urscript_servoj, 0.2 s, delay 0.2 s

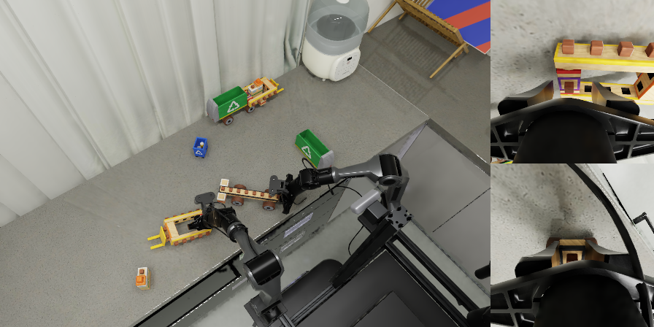R joints 52 104 -75 -9 45 13, 277 21 57, 26 27 -93, -72 70 0, 31. L joints -5 91 -54 24 32 -9, 374 319 53, 50 11 -86, 18 96 23, 52. Camera -135 486 1302, 43 -30 -85, -58 -81 0
servoj([0.9072, 1.8082, -1.3173, -0.1489, 0.7868, 0.2206]) # right
rq_move(162) # right
servoj([-0.0929, 1.5899, -0.9498, 0.4149, 0.5655, -0.1612]) # left
rq_move(99) # left

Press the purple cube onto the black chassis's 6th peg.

rq_move(255) # right
servoj([-0.0902, 1.6188, -0.9268, 0.4568, 0.4952, -0.2141]) # left
rq_move(100) # left
